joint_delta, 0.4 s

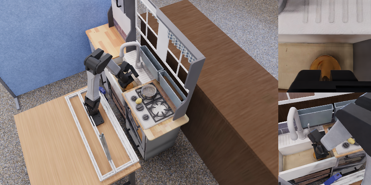R joints 26 107 40 0 6 24, 279 133 -82, 41 7 -91, 2 -100 -7, 0. Camera -66 -733 1209, 27 50 -83, 88 -47 0

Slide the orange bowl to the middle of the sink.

R510545532561458521500
